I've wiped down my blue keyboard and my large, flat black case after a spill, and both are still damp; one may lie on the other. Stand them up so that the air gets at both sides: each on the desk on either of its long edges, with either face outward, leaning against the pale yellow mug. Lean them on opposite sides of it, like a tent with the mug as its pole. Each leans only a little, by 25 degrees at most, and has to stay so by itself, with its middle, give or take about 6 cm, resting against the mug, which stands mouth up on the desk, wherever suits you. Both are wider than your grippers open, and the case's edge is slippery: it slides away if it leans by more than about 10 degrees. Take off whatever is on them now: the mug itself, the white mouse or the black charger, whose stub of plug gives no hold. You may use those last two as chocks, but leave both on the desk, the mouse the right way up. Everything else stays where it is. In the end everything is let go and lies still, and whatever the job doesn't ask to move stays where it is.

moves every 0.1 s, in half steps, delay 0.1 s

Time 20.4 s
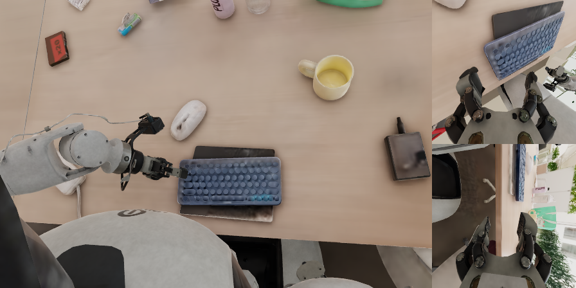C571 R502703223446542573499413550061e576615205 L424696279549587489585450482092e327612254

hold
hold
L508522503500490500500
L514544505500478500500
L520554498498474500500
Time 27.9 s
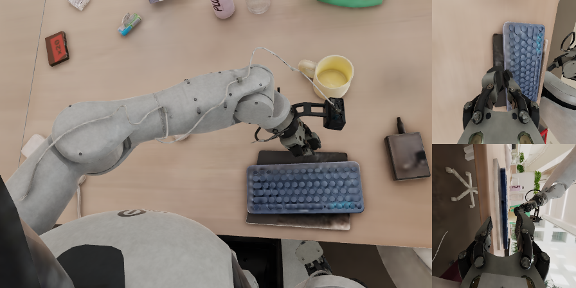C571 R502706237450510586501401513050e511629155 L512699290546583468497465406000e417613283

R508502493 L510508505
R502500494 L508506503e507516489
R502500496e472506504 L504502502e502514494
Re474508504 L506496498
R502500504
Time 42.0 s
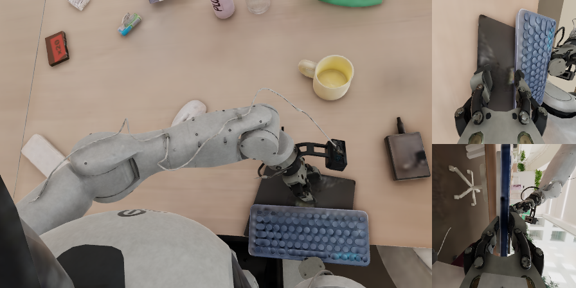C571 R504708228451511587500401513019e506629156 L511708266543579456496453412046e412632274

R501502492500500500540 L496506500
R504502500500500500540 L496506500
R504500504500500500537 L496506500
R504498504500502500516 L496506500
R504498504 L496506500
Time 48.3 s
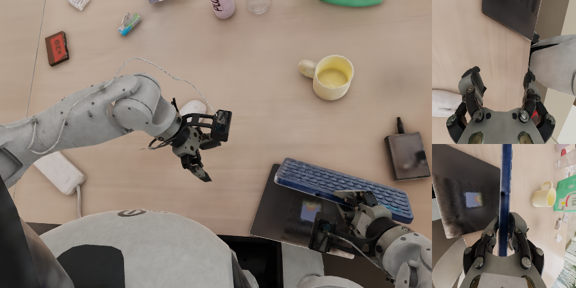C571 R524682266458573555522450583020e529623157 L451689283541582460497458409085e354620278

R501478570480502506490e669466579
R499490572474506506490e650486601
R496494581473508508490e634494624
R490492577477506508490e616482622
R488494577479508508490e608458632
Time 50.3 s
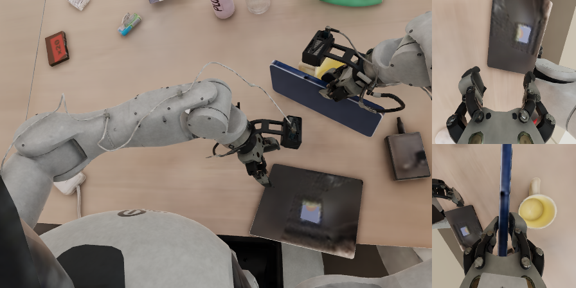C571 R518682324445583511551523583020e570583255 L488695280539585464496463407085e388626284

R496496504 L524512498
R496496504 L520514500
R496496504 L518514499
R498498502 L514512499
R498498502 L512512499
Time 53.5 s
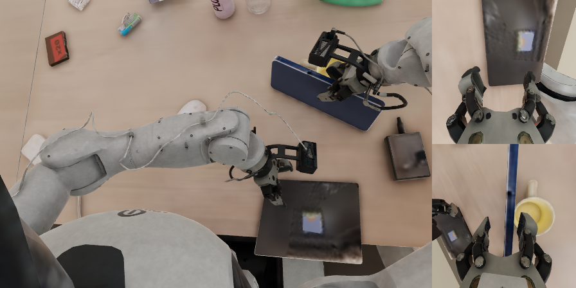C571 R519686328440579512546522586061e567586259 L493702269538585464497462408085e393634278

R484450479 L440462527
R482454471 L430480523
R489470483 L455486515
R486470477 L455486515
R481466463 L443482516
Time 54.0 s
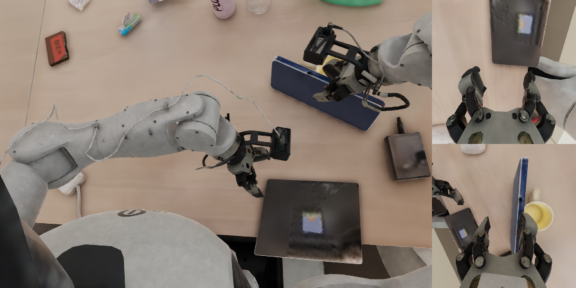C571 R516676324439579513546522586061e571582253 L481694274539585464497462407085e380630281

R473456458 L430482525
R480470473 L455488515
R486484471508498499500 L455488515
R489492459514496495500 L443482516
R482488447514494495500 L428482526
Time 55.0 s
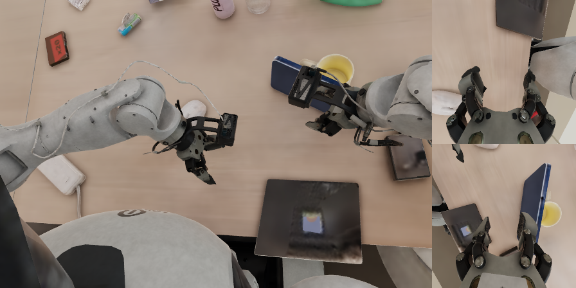C571 R511671306445580523541502591061e580591227 L452687282539585464496462408085e355622277

R498514478512496497500 L455488515e465470493
R502518478517494493500 L441484517e455464487
R500522470519492493500 L426484526
R494512480514494497500 L453488516
R496514480514496497500 L455488515
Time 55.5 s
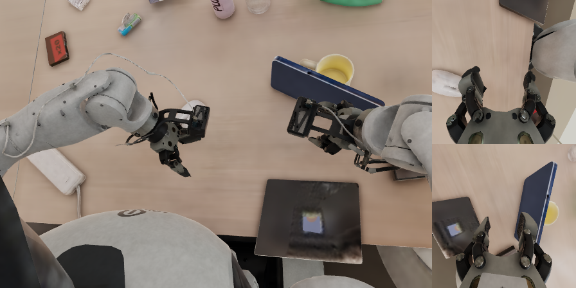C571 R512675301448580532535486593061e579607212 L438684287539585464497462407085e345615274

R500520476518494495500 L443482516
R498524468518492495500 L428482526
R498516478512494497500 L455488517
R500522470518494495500 L483494509
R503532462529490490500 L498496502
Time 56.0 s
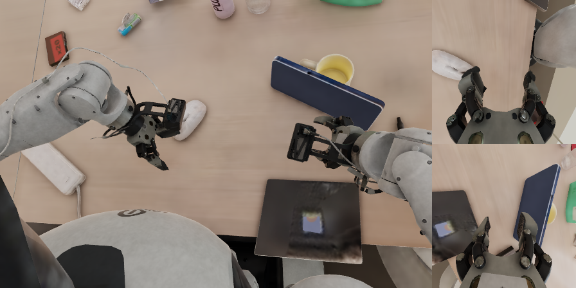C571 R513680296451577541528469591061e573617198 L426681290539585464497462407085e338611270

R498540444529488490496e459498407 Le498484504
R497540440529488490500e468472418 Le498482506
R495540428527488490500
R494540422525490490500
R493530440514492495500
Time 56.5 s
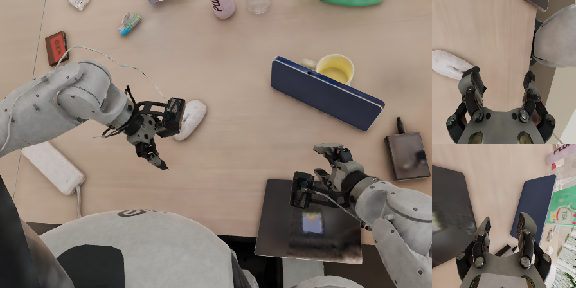C571 R514688285454567559514440579058e564616178 L426681290539585464497463407085e338609271

R489524439508494497500
R489518435516494497500
R486524419516494497500
R492522444504496500500e459490459
R490516445502498502500e453492457
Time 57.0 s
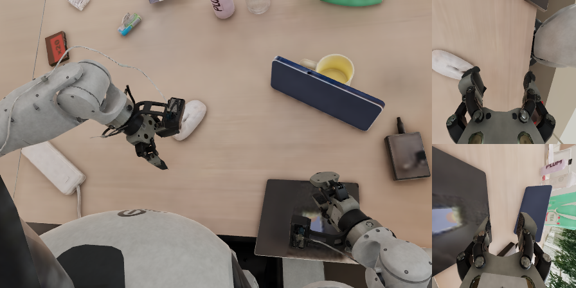C571 R511692270453560565506429570058e557607166 L426681290539585464497463407085e338609271

R488506443512498499500
R484514421508498499500
R488512445e455486467 Le498488504
R488512447502498502500e447490466 Le498488504
R487508441510498501500
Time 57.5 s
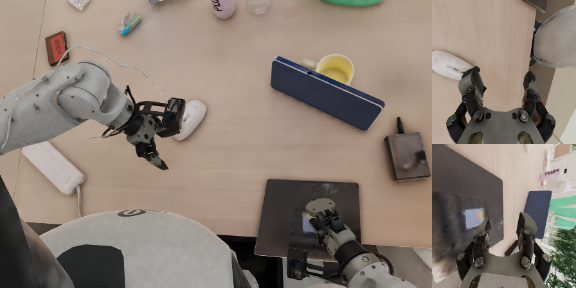C571 R509694256452555568504424565058e546602158 L426681290539585464497462407085e338608271

R484514425510496501500
R488512447
R492516448504498500500e450498478
R493520438508498499500e440504474
R499528434508500499500
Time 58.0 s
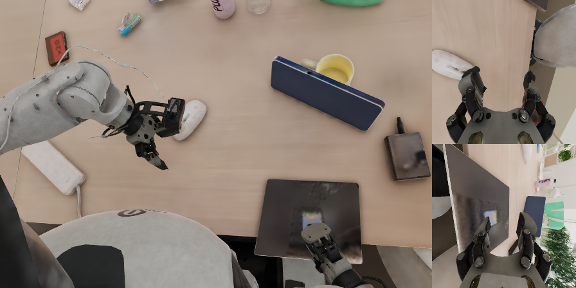C571 R506696242449549571502418558058e537600152 L426681290539585464497462407085e338608271

R499532438508498501500
R503538440506498502500
R504538446504498500500e478524496
R503536462504496500500e478532498
R504534478
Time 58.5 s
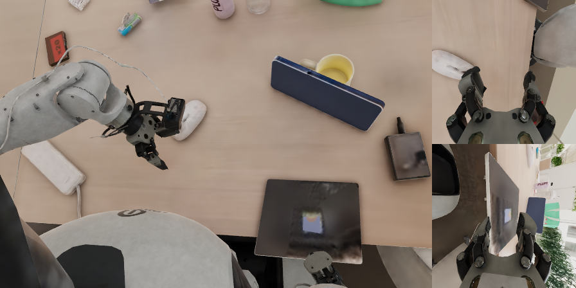C571 R507704227448544573500415552058e530603150 L426681290539585464497463407085e338608271

R505530488504500502500
R499520490
R498514502
R497510510
R497508514e490516501
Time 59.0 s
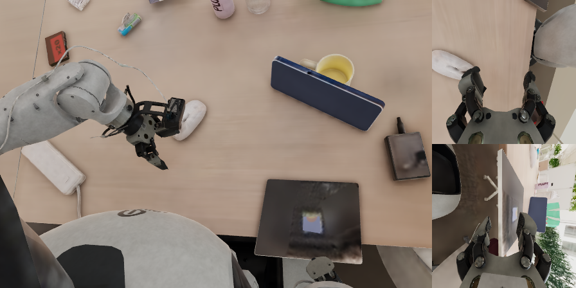C571 R508709225448543574500413550058e529608151 L426681290539585464497463407085e338608271

R497508512e490516501
R499508514
R499508514
R497506510
R498504504
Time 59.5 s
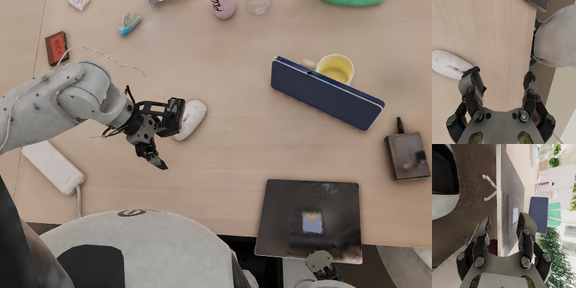C571 R508711229447542574500413550058e527611151 L426681290539585464497463407085e338608271

hold
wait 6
R497506508500502500500
R495512516500506500500
R496512520500510500500
R495512518500510500500
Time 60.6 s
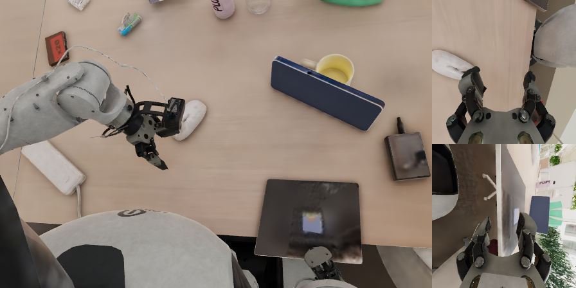C571 R507712231449543575502414550058e527613151 L426681290539585464497463407085e338608271

R497508512500506500460
R498504504502502500460
R500500500500500500460
R500500500500500500473
R500502498498500500474
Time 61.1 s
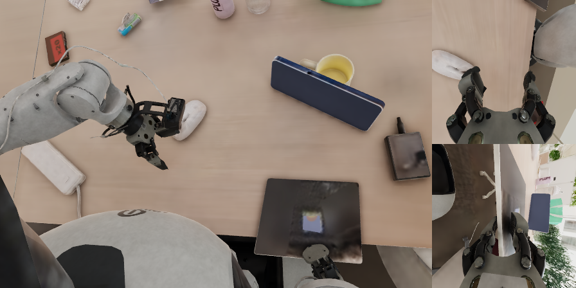C571 R507713233452542577503413549027e525615151 L426681290539585464497463407085e338608271

R500502496498500500474
R500502496
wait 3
R502476504
R505450512
R507432517
R510428521504500500476
R510428521504500498480
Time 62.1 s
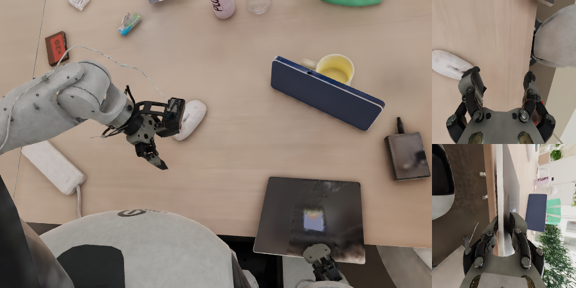C571 R507704235451543576504414551019e525608150 L426681290539585464497463407085e338608271

R510428521502500498483
R516422529504502500485
R525418536506502500488e471462492
R538414547510504499490e463476491
R549408562516508497490
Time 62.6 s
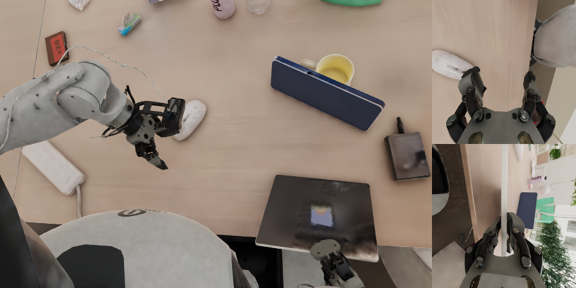C571 R512687240452543577505414551011e524596148 L426681290539585464497463407085e338608271

R551410564514506495490
R549410562514504497490e480502496
R551408564516504497490e476516496
R553408566516506497490
R551408566516506495490
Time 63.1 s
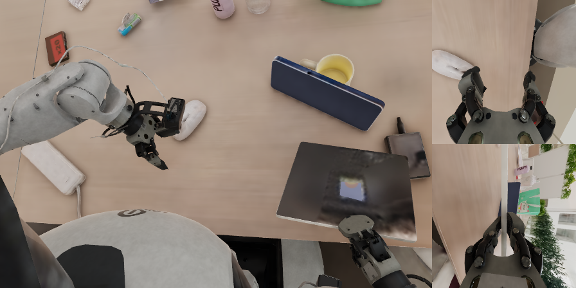C571 R525667254458538583507411544011e520595147 L426681290539585464497463407085e338608271

R549410562516504495490e494538500
R545412569514506497490e496558502
R546410577516508497490
R528430578512506495490
R510450575506504498490e532570520
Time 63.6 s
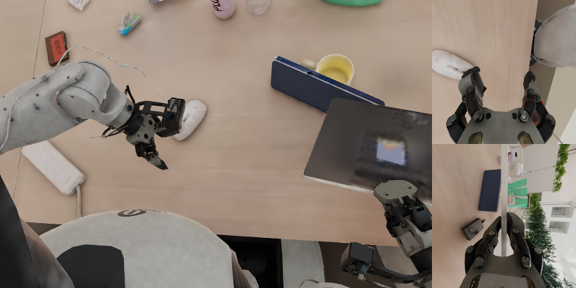C571 R538649269465533588509408538011e522604149 L426681290539585464497463407085e338608271

R501458572504504500490e530578524
R496460579506504500490
R486472579500504500490
R482478580500500504490
R486480549
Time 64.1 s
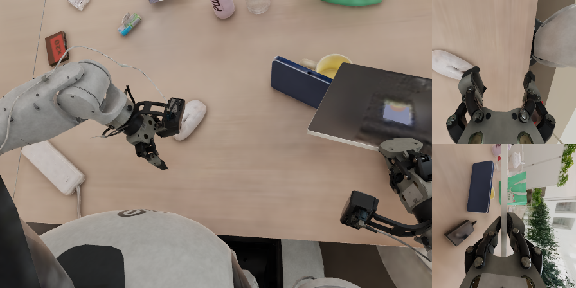C571 R539645287470536588513410541011e533617155 L426681290539585464497463407085e338608271

R488480521506498500490
R494486506
R494486504
R494486504
R496486506
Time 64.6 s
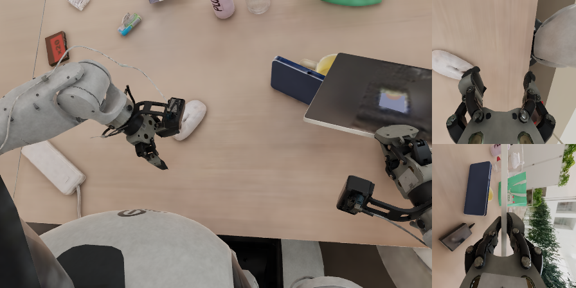C571 R538644291469536588513410541011e538620158 L426681290539585464497463407085e338608271

R496490504
R498494502
hold
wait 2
R496498522498502500490
R491498543496506500490
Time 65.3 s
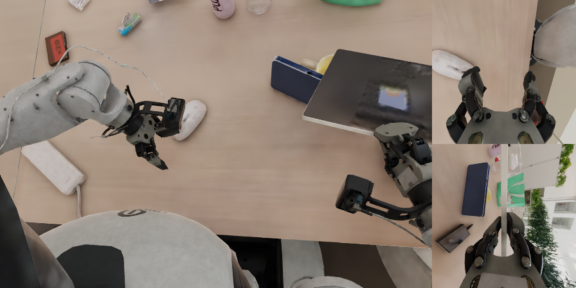C571 R538643292469535589513409540011e539621159 L426681290539585464497463407085e338608271

R484496553496502502490
R488498533
R493496513
hold
hold
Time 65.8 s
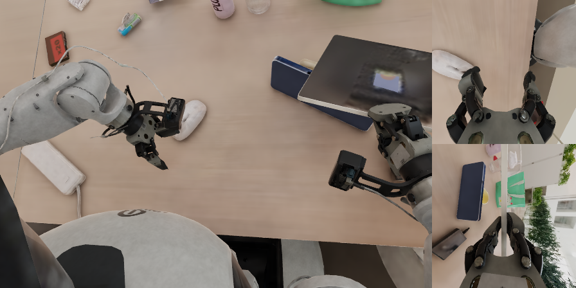C571 R536642300470536588514410541011e546626166 L426681290539585464497463407085e338608271

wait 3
R496504524494506502490
R490504551490510503490
R481496566492508503490
R479494568492506501490
R481494570492506501490e569506591
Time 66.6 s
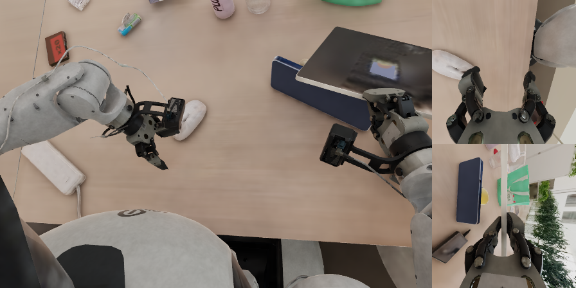C571 R535644309476542587519414547011e554630176 L426681290539585464497463407085e338608271

R482494574494504502490e571490595
R483498571492504503490
R485498571492506503490
R486494573494506500490
R486496573492506501490
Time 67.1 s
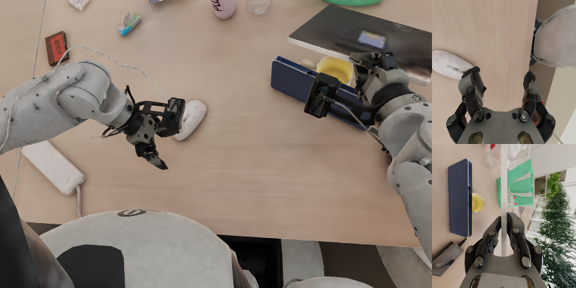C571 R531644325479548585525418552011e568629197 L426681290539585464497463407085e338608271

R492504573486506503490
R497512572481506507490
R504508556484506505490
R508514548481506509490
R505524544473506516490
